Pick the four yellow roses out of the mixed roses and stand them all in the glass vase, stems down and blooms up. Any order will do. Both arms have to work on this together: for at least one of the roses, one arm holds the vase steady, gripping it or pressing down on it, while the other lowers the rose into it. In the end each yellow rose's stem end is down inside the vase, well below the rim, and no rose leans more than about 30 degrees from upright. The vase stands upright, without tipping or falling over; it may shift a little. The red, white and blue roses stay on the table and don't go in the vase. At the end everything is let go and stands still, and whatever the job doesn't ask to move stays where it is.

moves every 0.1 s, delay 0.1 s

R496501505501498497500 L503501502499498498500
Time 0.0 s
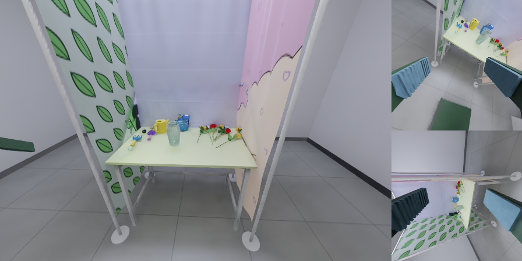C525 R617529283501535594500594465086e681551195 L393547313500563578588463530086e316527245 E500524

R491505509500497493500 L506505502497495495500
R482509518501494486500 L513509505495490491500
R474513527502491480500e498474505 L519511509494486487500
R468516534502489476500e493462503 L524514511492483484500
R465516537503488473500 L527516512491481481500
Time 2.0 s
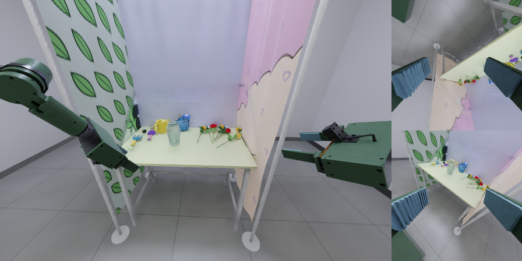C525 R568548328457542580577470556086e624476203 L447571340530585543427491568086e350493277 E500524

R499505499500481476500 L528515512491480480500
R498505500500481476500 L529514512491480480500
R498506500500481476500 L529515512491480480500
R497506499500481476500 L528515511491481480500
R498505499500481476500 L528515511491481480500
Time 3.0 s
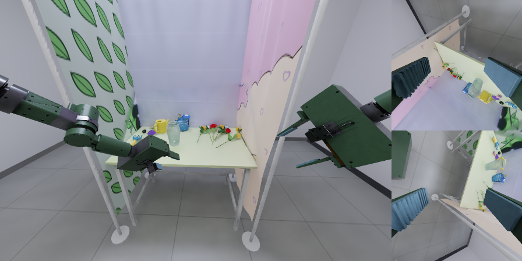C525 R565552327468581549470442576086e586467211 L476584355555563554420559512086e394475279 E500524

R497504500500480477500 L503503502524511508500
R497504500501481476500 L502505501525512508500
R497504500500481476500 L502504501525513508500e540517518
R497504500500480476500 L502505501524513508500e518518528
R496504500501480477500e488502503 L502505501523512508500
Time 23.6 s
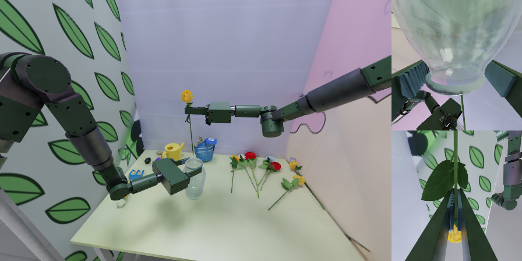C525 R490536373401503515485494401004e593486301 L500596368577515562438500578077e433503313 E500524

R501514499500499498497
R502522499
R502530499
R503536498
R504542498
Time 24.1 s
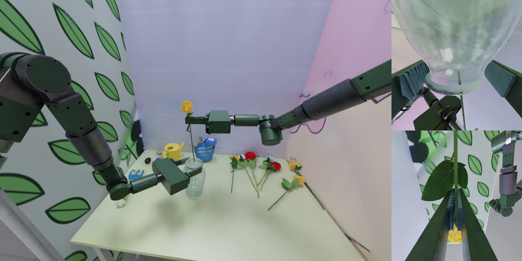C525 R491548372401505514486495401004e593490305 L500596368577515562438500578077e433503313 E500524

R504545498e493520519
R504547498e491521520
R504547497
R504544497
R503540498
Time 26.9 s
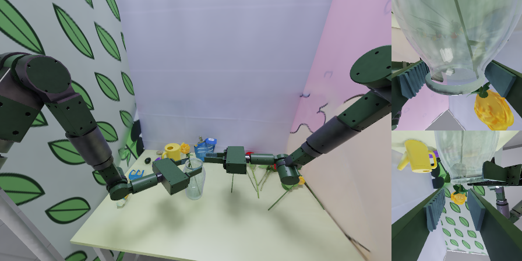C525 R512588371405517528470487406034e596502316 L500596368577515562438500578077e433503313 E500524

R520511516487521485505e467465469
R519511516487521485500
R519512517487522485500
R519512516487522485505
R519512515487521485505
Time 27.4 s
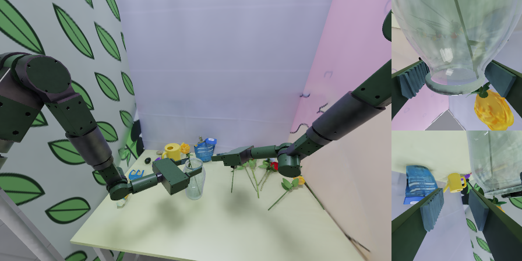C525 R524596380433551553430479432041e581487301 L500596368577515562438500578077e433503313 E500524

R520512516487520485500
R521513516485521486500e495497493
R522514518484521489500e519503510
R523514520483521492500
R526517520481523495500
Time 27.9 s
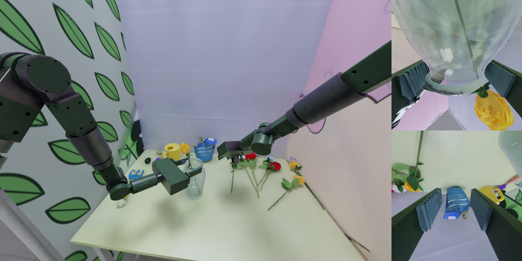C525 R536603390472580554405486472044e575485297 L500596368577515562438500578077e433503313 E500524

R526518520481522495500e528528537
R527518520480522495500e520535539
R528519521480522496500
R523518517483519496500
R520516515485516496500
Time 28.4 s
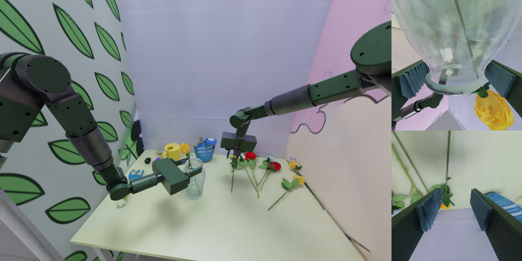C525 R551611401498596527402493518044e584501314 L500596368577515562438500578077e433503313 E500524

R513511510489511498500
R508508506494507499500
R503505502497503499500
hold
hold
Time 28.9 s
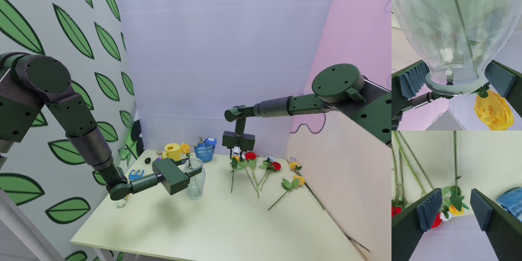C525 R556615405505599513406500534044e582514323 L500595368577515562438500578077e433503313 E500524

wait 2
R501503502
R502507505
R504515510500499501490
R505522514500499501490
R505525514500499500489
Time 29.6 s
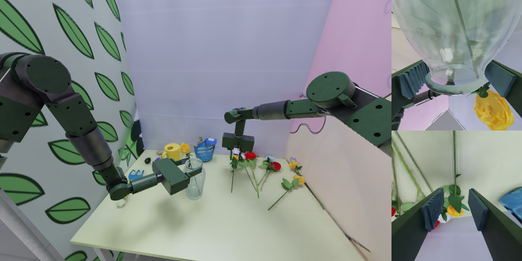C525 R557620408504599513405499532036e582518326 L500595368577515562438500578077e433503313 E500524

R506525515500499500492
R505523512500499500495
R503522508
R502519505
R501517504
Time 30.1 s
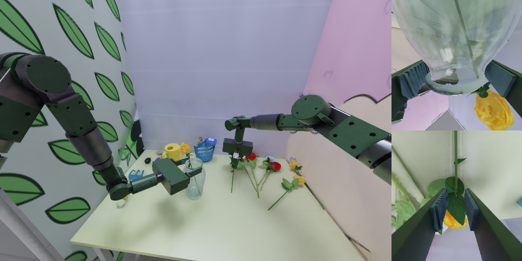C525 R559632415503599514405499531025e582530331 L500595368577515562438500578077e433503313 E500524

R501511503
R501507502
R500504501500500500475
R500501500500500500475
R500499500500500500492
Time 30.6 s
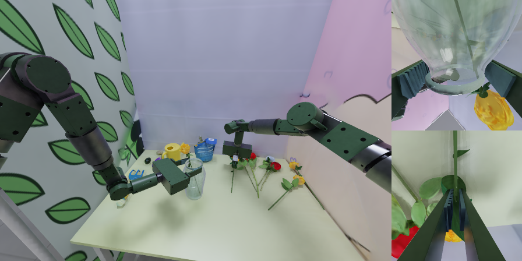C525 R560636416503599514405499531006e581534332 L500595368577515562438500578077e433503313 E500524

hold
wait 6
R500495500502500499497
R500490501505500499497
R501477501510500497497
R501466501514500495497
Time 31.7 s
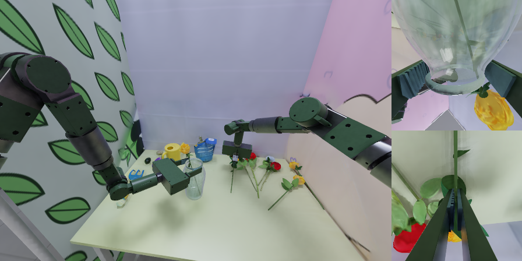C525 R560634416505598519405499531004e581528329 L500595368577515562438500578077e433503313 E500524

R497456500517497496497
R493451496518495497497
R486446490517491499497
R481445485516487501497
R477444482515485503497
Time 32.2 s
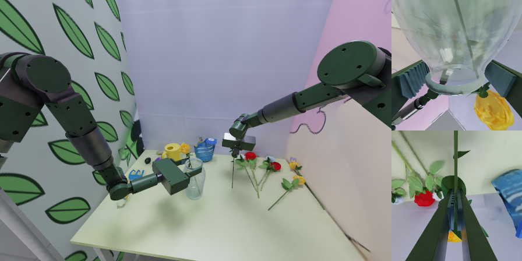C525 R555610413505587549402494520004e575500312 L500595368577515562438500578077e433503313 E500524

R475444480514484504497
R473443479515483504497
R474444479515483504497
R474444479515484504497
R474444479515484504497
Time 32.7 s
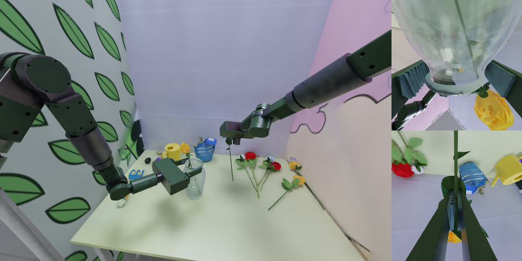C525 R541581402480570569402485487004e571480287 L500595368577515562438500578077e433503313 E500524

R473444478514483503497
R473444479514483504497
R472447478516483505497
R471452476516484504497
R464463472517483505497e498495480
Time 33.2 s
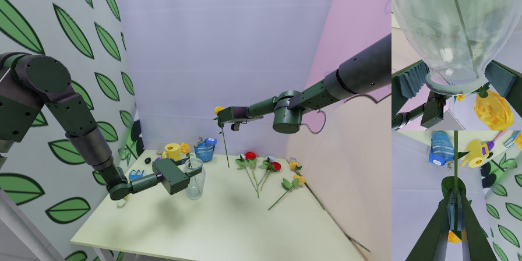C525 R526552390452547574413487452004e568472268 L500595368577515562438500578077e433503313 E500524

R459471469519482506497e499498491
R455479467520482507497
R452485465521481508497
R456490467519483507497e502506521
R461491471516485506497e514504526
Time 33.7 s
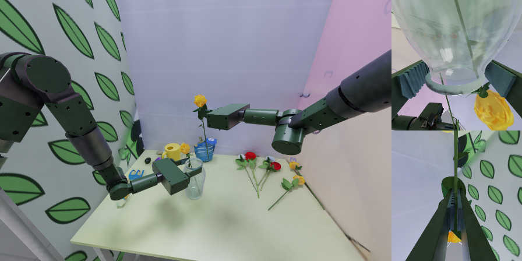C525 R501539372423512563437505422004e563472265 L500595368577515562438500578077e433503313 E500524

R474493481510490505497
R484496488507494503497
R493498495503497501497e513501511
Re515499508
R502499501
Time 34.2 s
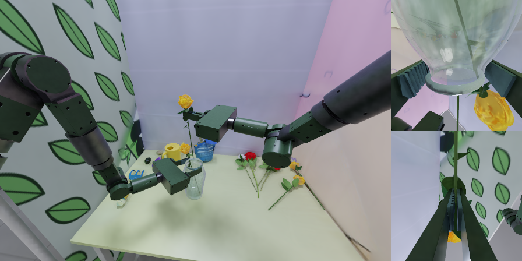C525 R491536364415499552448513416004e567474273 L500595368577515562438500578077e433503313 E500524

hold
hold
hold
hold
R500503500
R501506500501500501497
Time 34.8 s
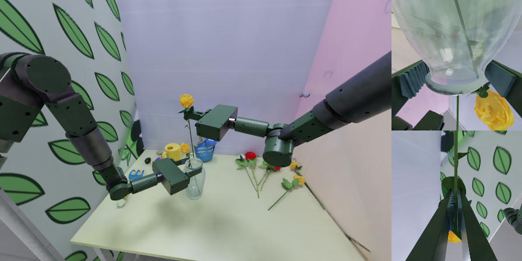C525 R491536364415499552448513416004e569474274 L500595368577515562438500578077e433503313 E500524

R503515500e515506522
R503523500e519509529
R504530501
R504537501
R504543501
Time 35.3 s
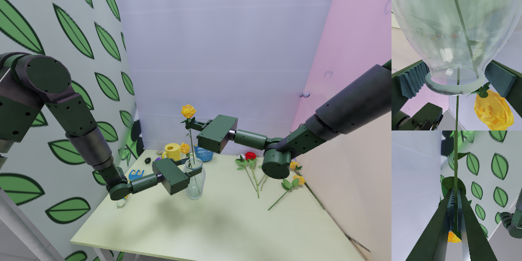C525 R492547364415497552448514416004e573479286 L500595368577515562438500578077e433503313 E500524

R505546501e508528544
R505548501e512532546
R506547502
R504544501
R504540500
